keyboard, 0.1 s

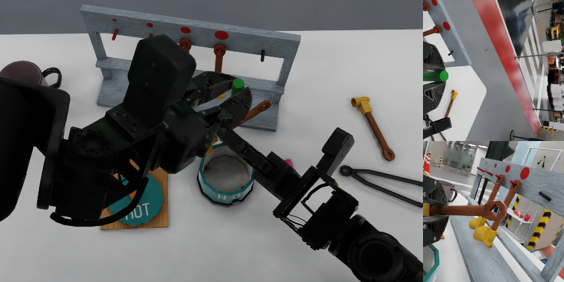R 39 737 352, -65 24 72, 42 90 8, 13. L 51 508 304, 61 45 65, 73 -1 -68, 14. Camera 865, 3 91 41, 100 -3 0

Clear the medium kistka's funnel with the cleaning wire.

R> a10 f1 i1 l4 x13 L> x14
